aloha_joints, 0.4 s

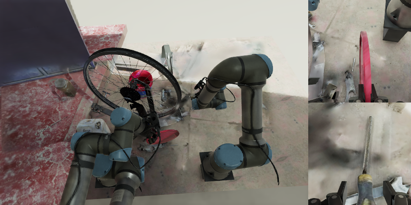R joints -85 -138 -123 9 109 -42, 559 -299 45, 30 36 -88, 76 -65 0, 56. L joints -98 -33 -144 -84 65 69, 133 30 385, 8 -47 -88, -99 -17 0, 10. Camera -198 44 1245, 52 -1 -85, -6 -100 -2
[-1.718, -0.570, -2.510, -1.464, 1.135, 1.208, 0.11, -1.487, -2.402, -2.142, 0.164, 1.902, -0.726, 0.64]

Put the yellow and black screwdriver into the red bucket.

[-1.718, -0.570, -2.510, -1.464, 1.135, 1.208, 0.00, -1.471, -2.462, -2.109, 0.194, 1.896, -0.710, 0.64]
